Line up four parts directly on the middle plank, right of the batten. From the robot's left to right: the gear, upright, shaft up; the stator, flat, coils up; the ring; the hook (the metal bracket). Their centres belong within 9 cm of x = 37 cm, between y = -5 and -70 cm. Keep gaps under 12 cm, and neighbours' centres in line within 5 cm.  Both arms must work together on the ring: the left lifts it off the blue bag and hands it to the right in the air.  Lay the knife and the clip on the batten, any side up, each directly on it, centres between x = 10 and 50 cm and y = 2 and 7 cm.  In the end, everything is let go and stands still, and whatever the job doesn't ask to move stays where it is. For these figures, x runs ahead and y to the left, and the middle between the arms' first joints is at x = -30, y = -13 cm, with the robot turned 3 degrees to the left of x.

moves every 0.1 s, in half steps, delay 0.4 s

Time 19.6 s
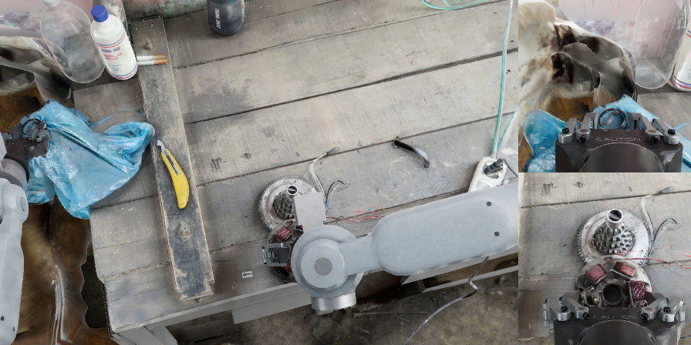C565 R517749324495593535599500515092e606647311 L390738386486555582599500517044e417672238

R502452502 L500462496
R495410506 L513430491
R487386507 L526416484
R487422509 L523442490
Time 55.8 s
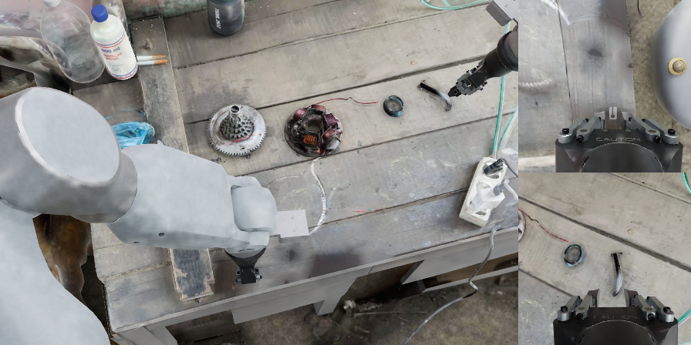C565 R597734400480595523577500564036e620608311 L496753314500600501513501401021e451602294

R497494494 L498502500500500500491e492508499
L498484502500500500491e486494495
L498468502
Re485486507 L500472502
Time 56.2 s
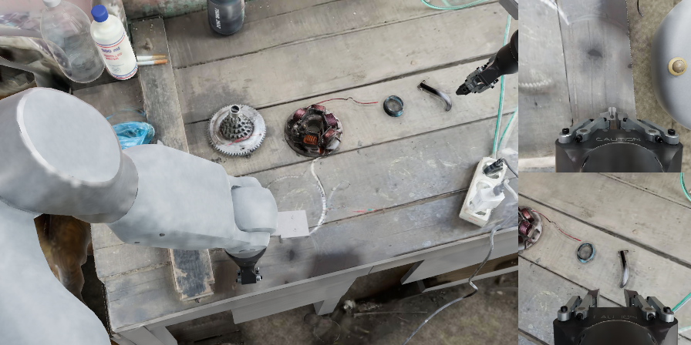C565 R596724394480595523577501564036e626599306 L496753314500600501513501401010e451602294

Re483484509 L498478500
L496476500
L496474504
R496500500 L498480502
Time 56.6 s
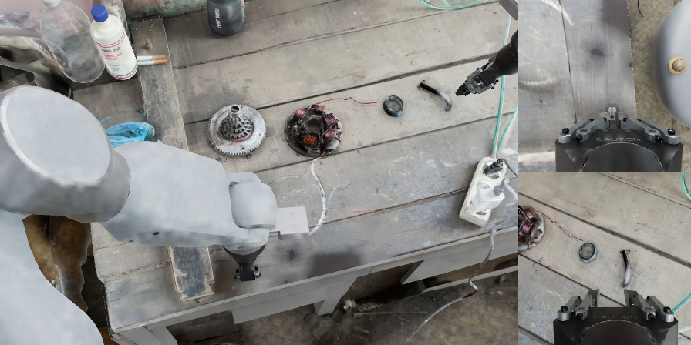C565 R596724394480595523577501564036e627598305 L496750314500600501513501401010e450600293

R496500500 L498484500
Re483486507 L498484500
Re479484508 L498486500
L498488500
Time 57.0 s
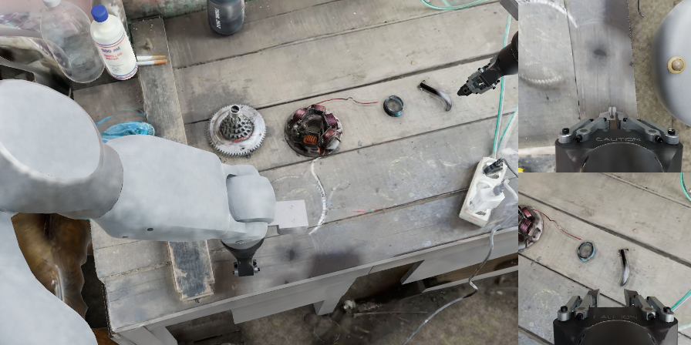C565 R597724394481595523577500564036e625597306 L495746315500600501513501401010e449596292

L498488500e506482497
L498488500e508482499
L498492498
Re492494503 L500498496
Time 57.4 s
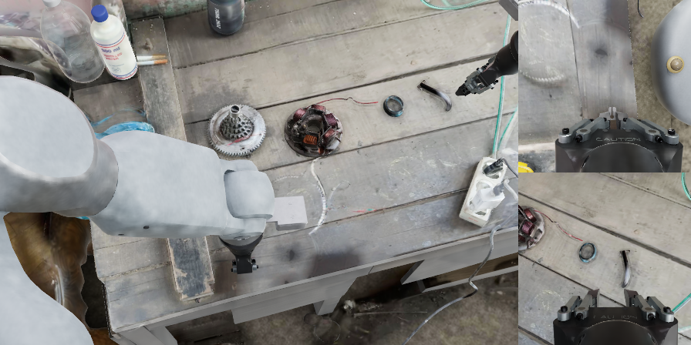C565 R596724394480595523577500564036e622595307 L495744315500600501513501401010e448594292

Re492494503 L500500496
hold
hold
hold
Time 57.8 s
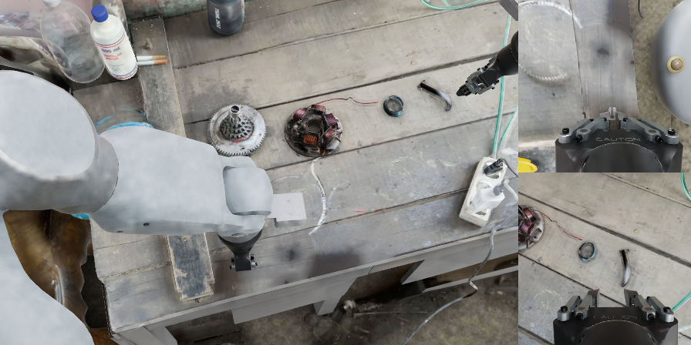C565 R596724394480595523577501564036e622595307 L494742316500600501513501401010e449592291

hold
hold
hold
hold
hold
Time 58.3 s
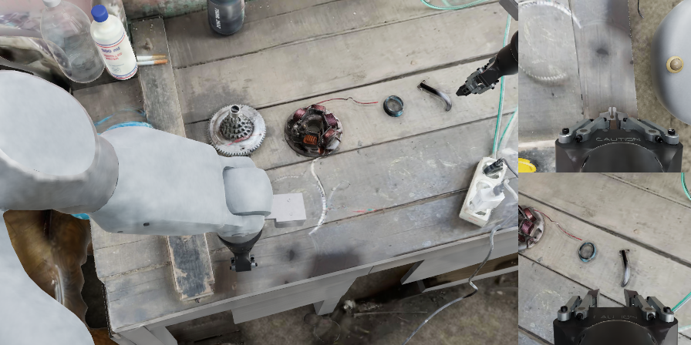C565 R596724394480595523577500564036e621594308 L494742316500600501513501401010e449592291

L477496508
L457492514
L436490524
L429490528
L429490528
L435500526
L444508523e467512489
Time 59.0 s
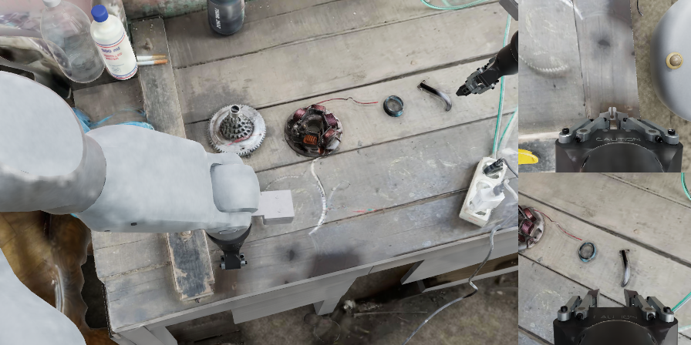C565 R596724394480595523577500564036e621594308 L489741316501600500513500401010e447590290

L448510519e469516489
L461510514
L475516512
L483522507
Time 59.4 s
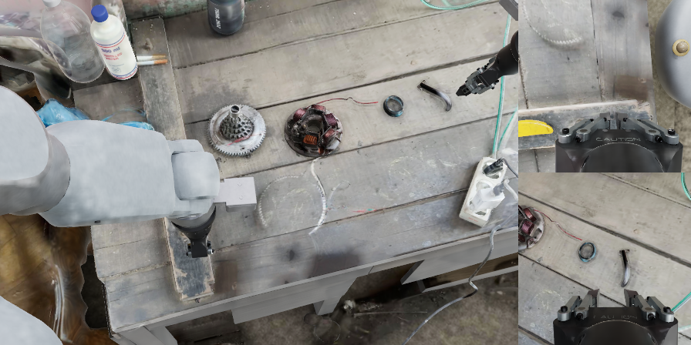C565 R596724394480595523577500564037e621594308 L477740320501600500513500401010e442588287

L489520505
L491516507
L493514505
L496514504
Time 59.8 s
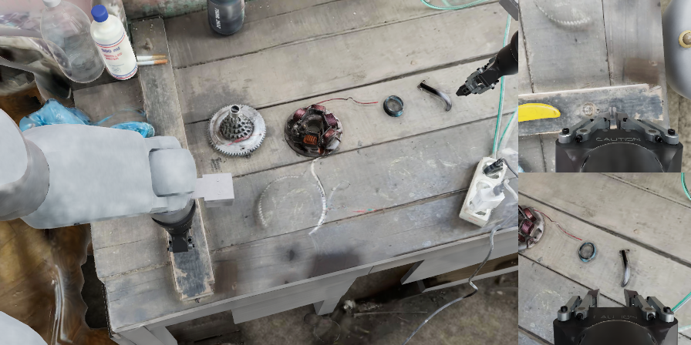C565 R596724394480595523577500564037e621594308 L469743323500600500513500401010e438591286

L496514504e490520501
L498516504e490522501
L500512504
L500504504500498500514
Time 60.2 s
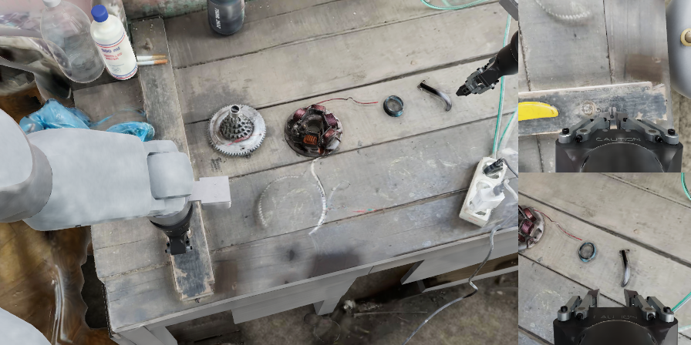C565 R596724394480595523577500564037e621594308 L468746323501600500513500401010e438593287

L498500504500500500512
L500500502500500500510
L500502504
L498502504
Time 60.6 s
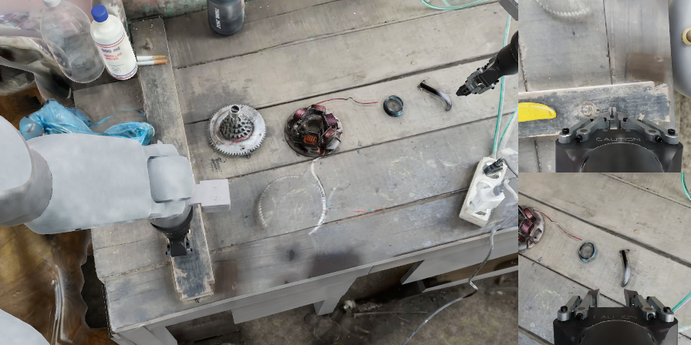C565 R596724394480595523577500564037e621594308 L468748323500600500513500401010e437596287

L498502504
hold
hold
hold
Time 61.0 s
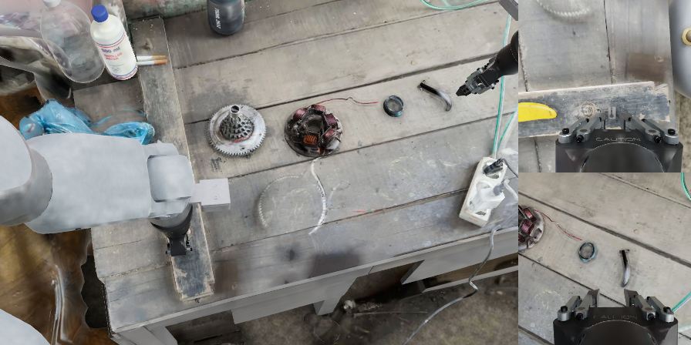C565 R596724394480595523577500564037e621594308 L468748323501600500513500401021e437596287

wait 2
L500474500
L500448500
L486416495
L471404483
L450402475
L441410467
L464450475
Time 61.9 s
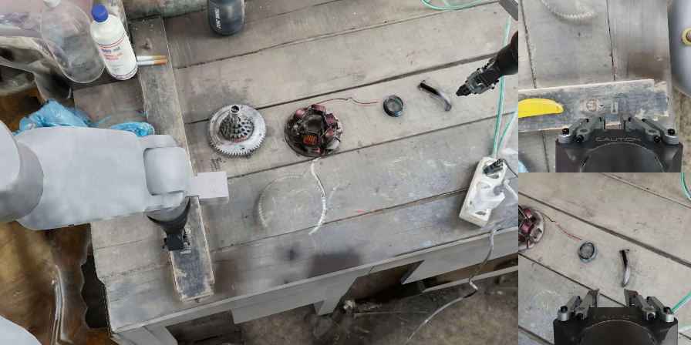C565 R596724394480595523577500564037e621594308 L467741324500600501513501401021e435590284

L491486489
L503502492
L501502494
L500500496
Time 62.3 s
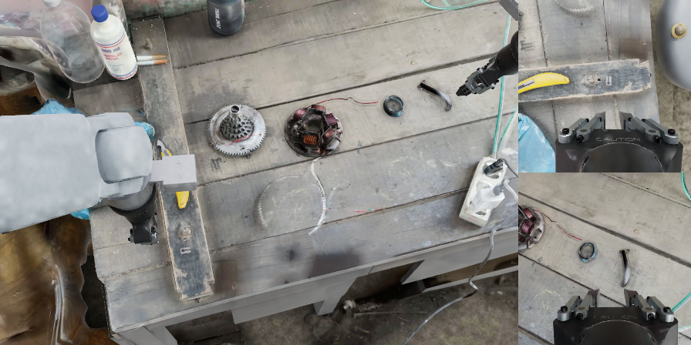C565 R596724394480595523577500564037e621594308 L457722321500600501514501401021e430576274

L500500496
L500500496
L500500496
hold
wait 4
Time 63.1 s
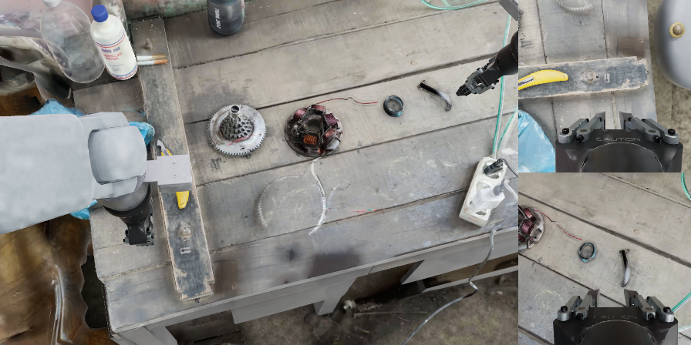C565 R596724394480595523577500564037e621594308 L457722320500600501514500401021e429574272

hold
hold
hold
hold
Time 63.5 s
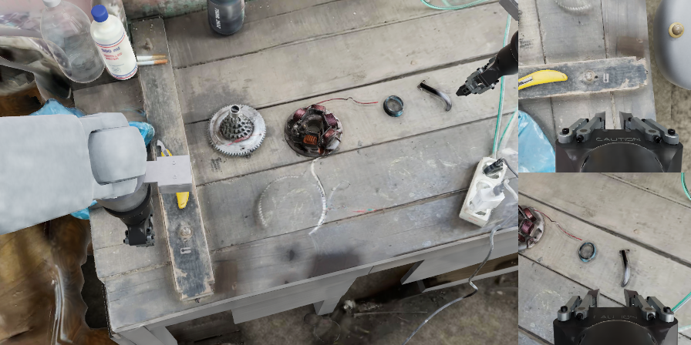C565 R596724394480595523577500564037e621594308 L457722320500600500513500401021e429574272

hold
hold
hold
hold
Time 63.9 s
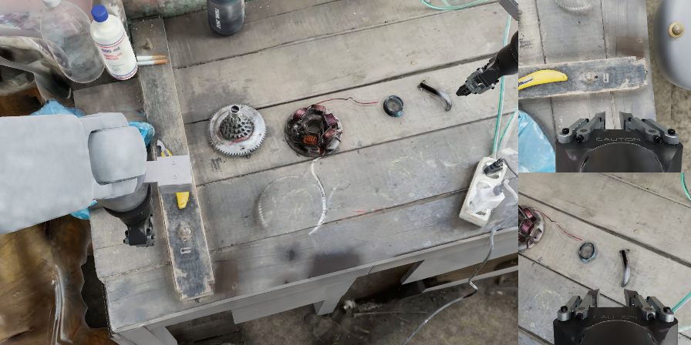C565 R596724394480595523577500564037e621594308 L457722320500600500513500401021e429574272

hold
hold
